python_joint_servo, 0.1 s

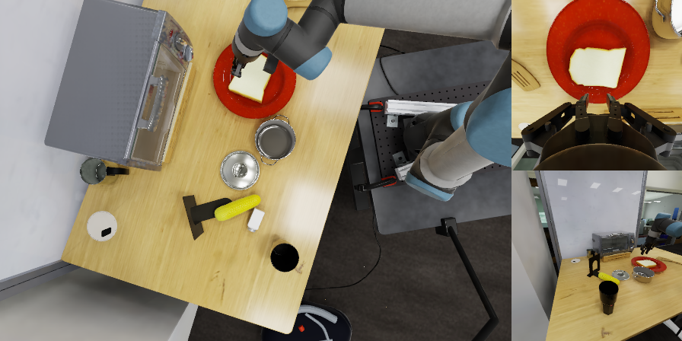R joints -220 -72 107 -140 -87 -192, 563 -281 103, 23 -12 -97, 46 89 -1, 38. Camera 569 70 921, -1 -5 -100, -99 15 0
arm.servo_j([-3.841, -1.258, 1.867, -2.438, -1.516, -3.359])
arm.gripper.move(0.038)

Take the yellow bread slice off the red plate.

arm.servo_j([-3.874, -1.194, 2.076, -3.007, -1.435, -3.360])
